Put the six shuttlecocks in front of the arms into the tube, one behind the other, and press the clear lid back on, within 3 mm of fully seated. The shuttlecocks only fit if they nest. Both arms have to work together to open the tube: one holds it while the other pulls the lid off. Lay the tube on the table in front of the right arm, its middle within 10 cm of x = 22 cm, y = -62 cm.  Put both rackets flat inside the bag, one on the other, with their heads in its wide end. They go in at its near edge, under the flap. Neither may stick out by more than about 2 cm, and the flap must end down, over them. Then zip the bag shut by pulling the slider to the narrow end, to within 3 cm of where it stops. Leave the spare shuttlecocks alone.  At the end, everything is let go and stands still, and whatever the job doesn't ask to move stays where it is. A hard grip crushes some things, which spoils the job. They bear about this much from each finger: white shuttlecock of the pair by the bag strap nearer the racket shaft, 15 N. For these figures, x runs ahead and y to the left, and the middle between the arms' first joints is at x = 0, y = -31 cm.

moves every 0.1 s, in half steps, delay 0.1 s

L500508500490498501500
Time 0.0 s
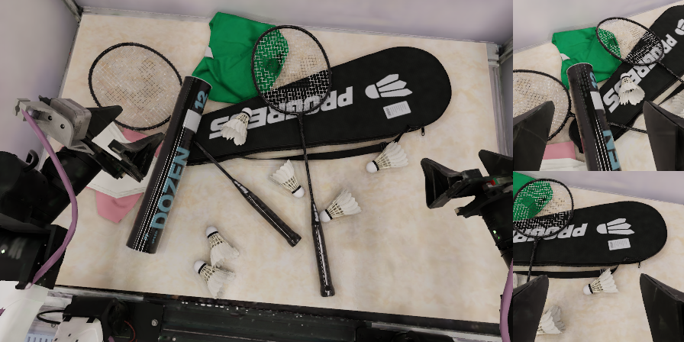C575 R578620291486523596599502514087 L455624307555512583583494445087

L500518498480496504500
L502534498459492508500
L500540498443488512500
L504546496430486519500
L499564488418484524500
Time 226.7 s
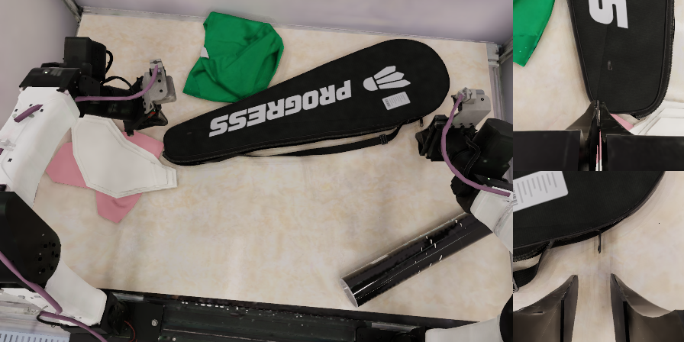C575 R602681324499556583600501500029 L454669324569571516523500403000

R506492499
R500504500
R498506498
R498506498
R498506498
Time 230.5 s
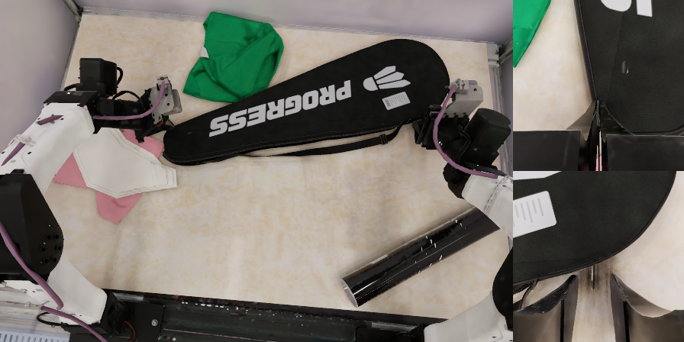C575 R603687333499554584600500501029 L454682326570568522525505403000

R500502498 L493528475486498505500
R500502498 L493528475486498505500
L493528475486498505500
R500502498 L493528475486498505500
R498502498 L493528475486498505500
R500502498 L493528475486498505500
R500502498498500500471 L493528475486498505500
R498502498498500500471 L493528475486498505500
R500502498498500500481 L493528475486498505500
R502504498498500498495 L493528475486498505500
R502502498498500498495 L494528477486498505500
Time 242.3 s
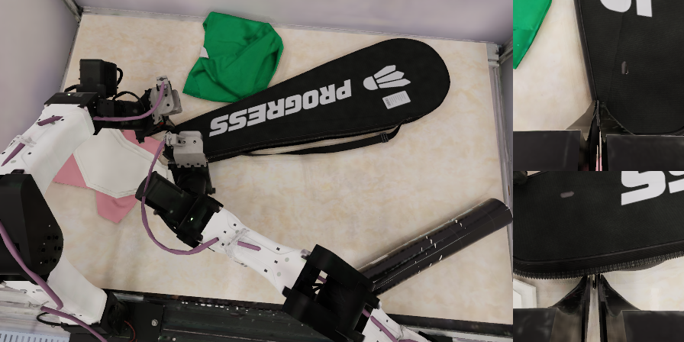C575 R467687306499553585600498502005 L454682327570568523525506403000

R476494502496502504495 L492526477486498505500
R478494504496504504495 L492526479488498505500
R480494504496502504495 L492526479486498505500
R484496504496504504495 L492526479486498505500
R486494503496504504495 L492526477486498505500
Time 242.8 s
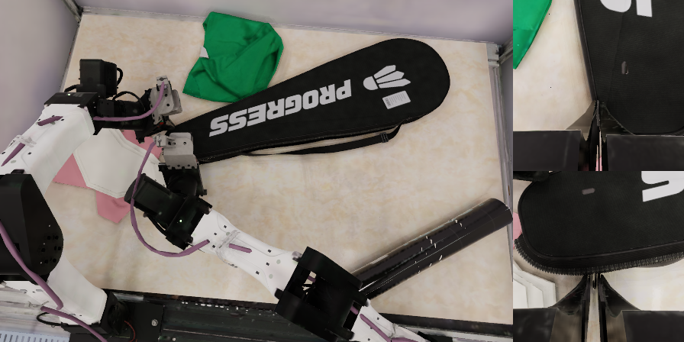C575 R462687304499553585600499502005 L454682327570568523525506403000

R486494505 L492526479488498505500
R493494507 L492526479488498505500
R499494508 L492526479486498505500
R503494508 L492526477486498505500
R503494508 L492526477486498505500
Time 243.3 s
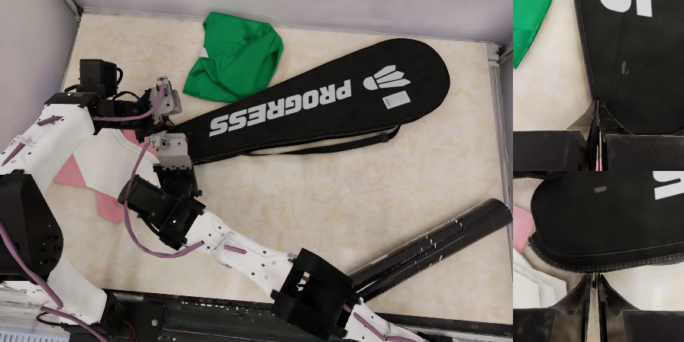C575 R460687304499554584600499502005 L454682327570568523525506403000

R503494508 L492526479486498505500
R503494508 L492526479488498505500
R505494508 L492526477486498505500
R503494508 L492526477486498505500
R503494506 L492526477486498505500
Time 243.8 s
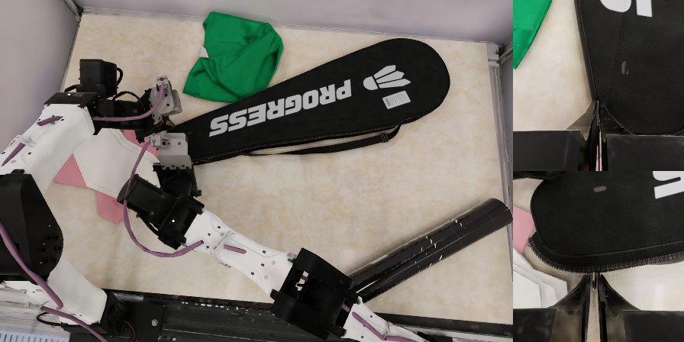C575 R460687304500554584600499501005 L454682327570568523525506403000

R500496502 L492526477486498505500
R500496502 L492526477486498505500
R500496502 L492526479488498505500
R500496502 L492526479486498505500
R500496502 L492526479486498505500
R500496502 L492526477486498505500
R500496502 L492526477486498505500
R500496502 L492526479488498505500
R500496502 L492526477486498505500
R500496502 L492526477486498505500
R500496502500498500519 L492526477486498505500
R500496502500498500519 L492526479488498505500
R500496502502500502517 L492526479488498505500
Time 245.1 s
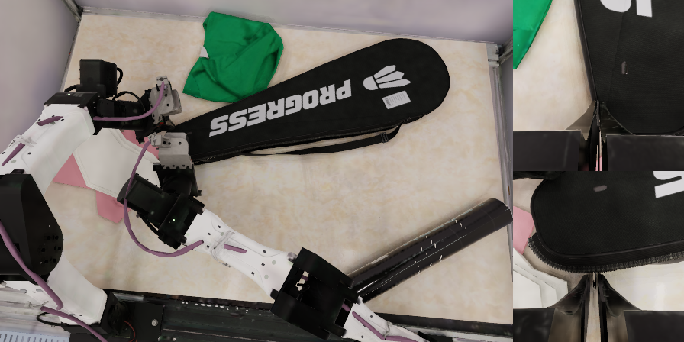C575 R460687304499555583600500501014 L454682327570568523525506403000

R500494500 L492526477486498505500
R498492496 L492526477486498505500
R496486498 L492526477486498505500
R496484500 L492526479486498505500
R498484498 L492526479486498505500
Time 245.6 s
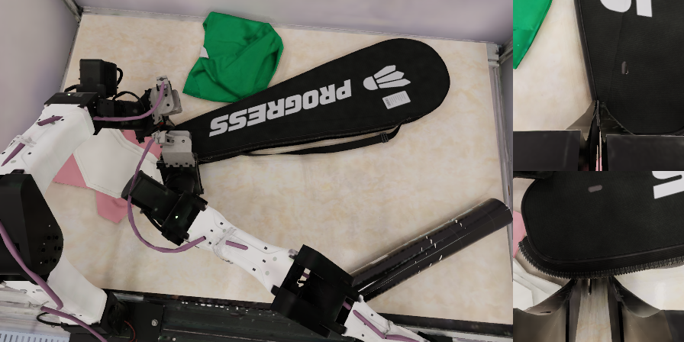C575 R461689305499556583600501501023 L454682327570568523525506403000

R498486498 L492526479488498505500
R498486498 L492526479488498505500
R498486498 L492526477486498505500
R496490498 L492526477486498505500
R496492496 L492526477486498505500
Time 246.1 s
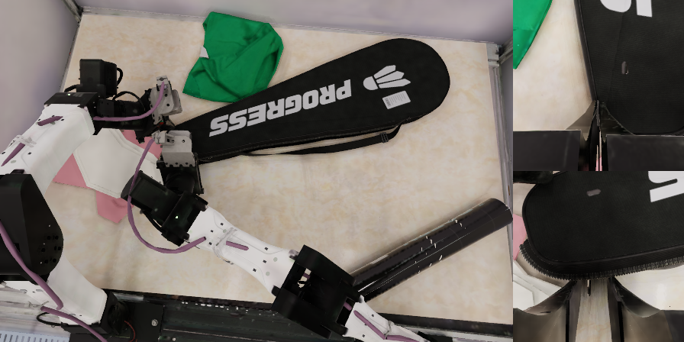C575 R461688305500554584600501500023 L454682327570568523525506403000

R498498498 L492526477486498505500
L492526479486498505500
L492526477486498505500
L492526477486498505500
L492526479488498505500
L492526479486498505500
L492526477486498505500
R501486494 L492510477486498505500
R501474488 L492494477486498505500
R502456478 L489458475488498505500
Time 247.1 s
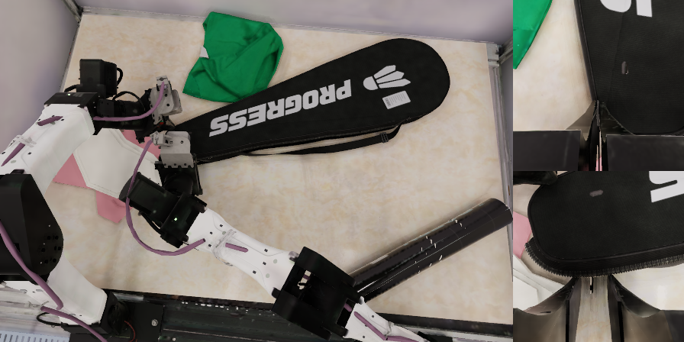C575 R460686305499554584600501500023 L454682327570568523525506403000

R505444465 L487424473489498507500
R509440449498500496505 L466394463490498505500
R512442439496500496505 L448364463
R516460442495502494505 L440354466506500501500
R519480450493502493500 L435358470510500501500
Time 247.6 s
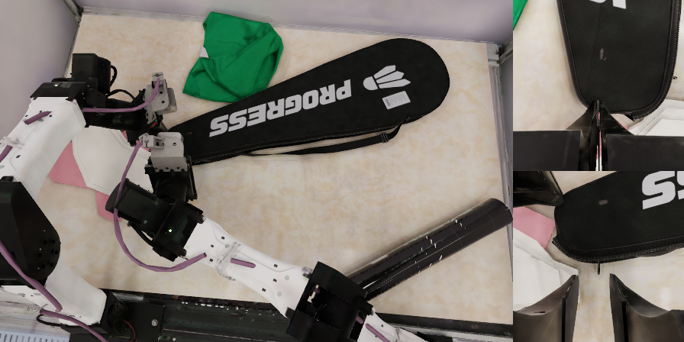C575 R459673299496552585600504502028 L450675321568572515526496404000

R519504468493504493500 L451386471510504499500
R520522480493504491500 L469410471508506497500
R519528488495504490500 L486432479508506497500
R517526490495504492500 L495438488510504497500
R513522493495504494500 L500440498514504497500
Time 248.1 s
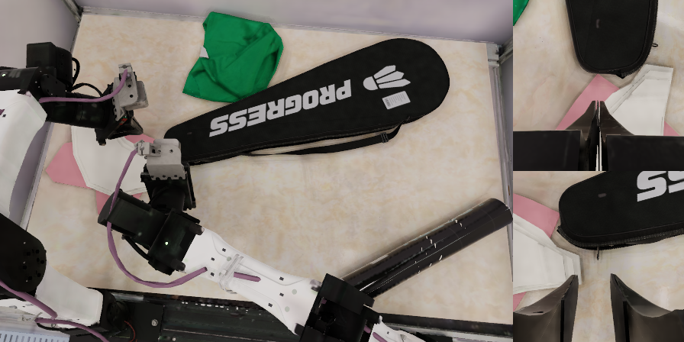C575 R460669295496553585600503502029 L442665317567573515527495404000

R511520493495504494500 L501440506516502496500
R509516493497502494500 L501440508518502496500
R508514495 L501440510518502496500
R502512498 L501444508516502496500
R502510498 L501460506512500497500
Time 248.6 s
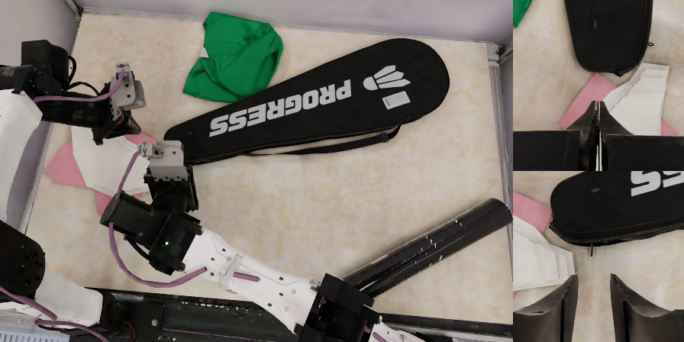C575 R461670294499554584600501501029 L442661317567573516526498403000

R500508498 L504484500
R498506500 L504504498
R498506500 L504510498
R498504500 L502512498
R498504500 L502512498
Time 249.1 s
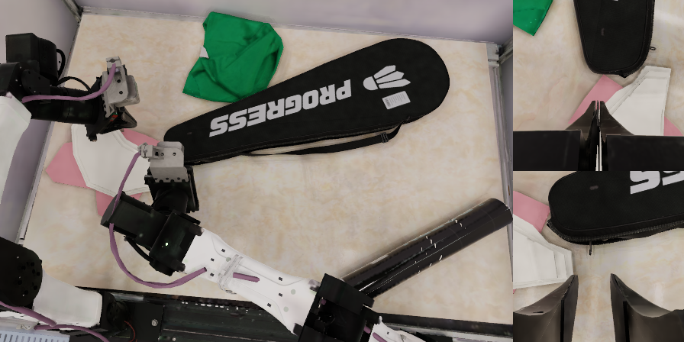C575 R461671294499554584600500501029 L442656317567571520526503403000

R498504500 L502512498
R498504500 L500512498
R498504500 L502512496
R498504502 L500510498
R498504502 L500508498
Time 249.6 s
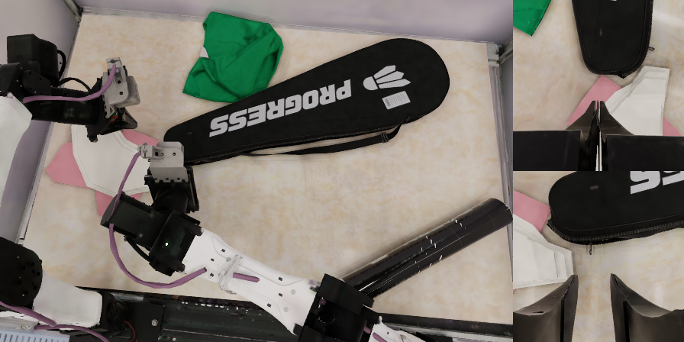C575 R461671294499554584600500501029 L442656317568571519526502403000

R498504500 L500506500
R498504502 L500506500
L500504500
L500504502
hold
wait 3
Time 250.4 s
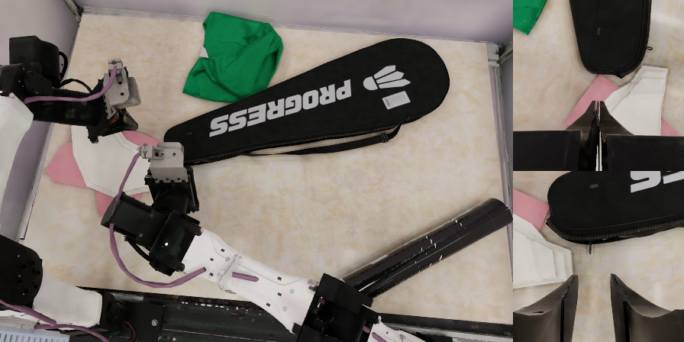C575 R461671294499554584600500501029 L442657316568571518526501403000

R498496502
R498494502
R498496500
R498496500
hold
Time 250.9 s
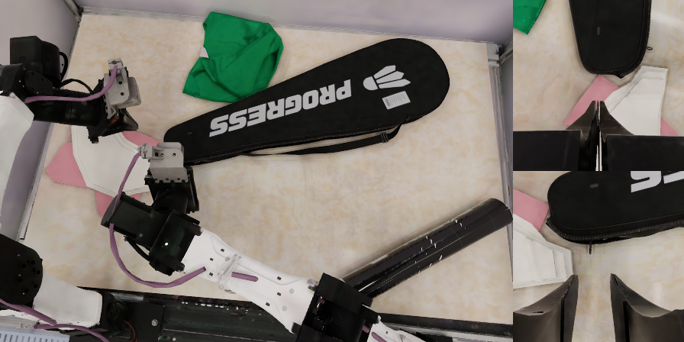C575 R461672294499554584600500501029 L442657316568571518526500403000

hold
hold
hold
hold
hold
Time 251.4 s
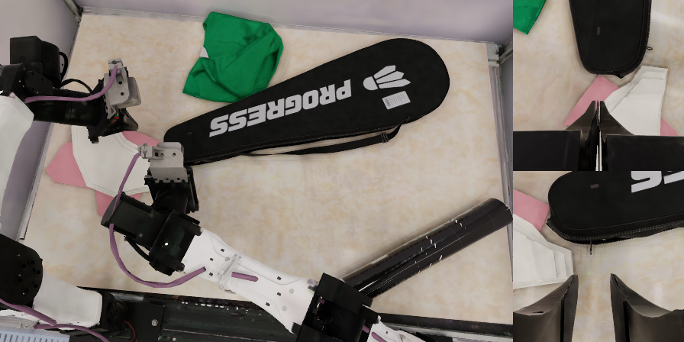C575 R461672294499554584600500501029 L442657316568571518526500403000

hold
hold
hold
